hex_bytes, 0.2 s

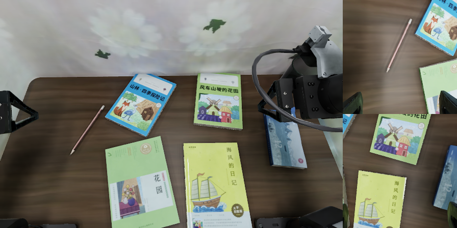R 227 323 185, -23 91 33, 97 18 17, 98. L -297 334 160, 18 90 40, 98 -21 4, 74. Camera 565, 1 89 45, 100 -1 0

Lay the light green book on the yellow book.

76A6E18BC8797B87DE00072989389E7857DB7C83F5
